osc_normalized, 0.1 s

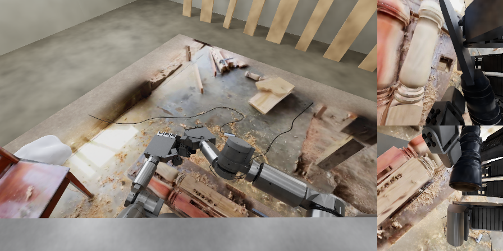R 444 0 166, -33 25 -91, -89 23 38, 20, tips -60 -83 120, -70 -118 137, -42 -125 130, -6 -90 64. L 450 54 138, -14 -35 -93, 98 11 -19, 6, tips -57 98 111, -56 111 111, -28 123 114, -11 105 32. Base. Camera 61 2 861, 61 0 -79, 0 -100 0

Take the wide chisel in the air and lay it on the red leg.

[0.006, -0.002, 0.003, 0.000, 0.000, 0.000, 0.78, 0.000, 0.000, 0.000, 0.000, 0.000, 0.000, 0.000, 0.000, 0.000, 0.000, 0.000, 0.000, 0.000, 0.000, 0.000, 0.000, 0.000, 0.000, 0.93, 0.000, 0.000, 0.000, 0.000, 0.000, 0.000, 0.002, -0.006, -0.004, 0.000, 0.000, 0.000, 0.000, 0.000, 0.000]
